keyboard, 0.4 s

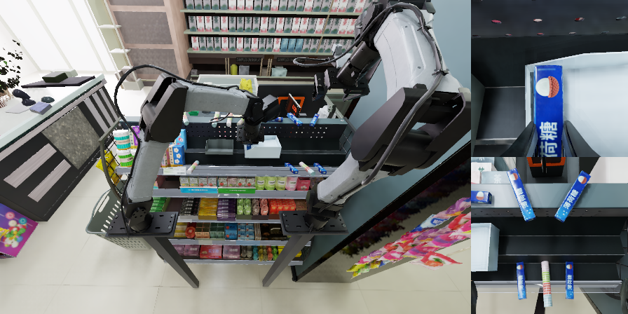R 308 247 525, 0 88 48, 100 0 0, 98. L 62 463 551, 2 90 44, 100 0 -3, 19. Camera 559, 1 71 71, 100 -1 0

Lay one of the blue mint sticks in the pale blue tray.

L> x5
